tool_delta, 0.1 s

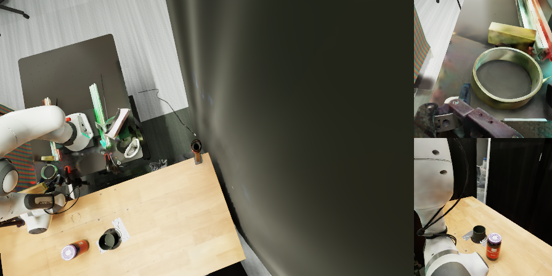R -892 1261 97, -33 53 78, 92 0 39, 87. Camera 1258, 0 97 24, 100 0 0

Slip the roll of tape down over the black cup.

R496499489498501501501
